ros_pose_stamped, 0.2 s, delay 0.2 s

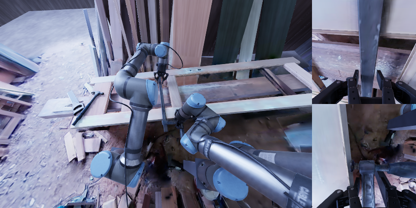R 291 -82 73, -9 18 -98, -98 -18 6, 47. L 676 72 71, -48 9 -87, 17 -97 -20, 43. Camera 76 -2 758, 47 11 -88, 11 -99 -7
right_pose: {position: {x: 0.2910, y: -0.0818, z: 0.0730}, orientation: {x: -0.764, y: 0.637, z: 0.094, w: 0.040}}
right_gripper: {position: 0.0475}
left_pose: {position: {x: 0.6761, y: 0.0723, z: 0.0709}, orientation: {x: -0.961, y: -0.108, z: 0.243, w: 0.076}}
left_gripper: {position: 0.0434}

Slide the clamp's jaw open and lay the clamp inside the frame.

right_pose: {position: {x: 0.2956, y: -0.0809, z: 0.0732}, orientation: {x: -0.764, y: 0.637, z: 0.090, w: 0.040}}
right_gripper: {position: 0.0278}
left_pose: {position: {x: 0.6775, y: 0.0731, z: 0.0731}, orientation: {x: -0.962, y: -0.108, z: 0.241, w: 0.076}}
left_gripper: {position: 0.0247}
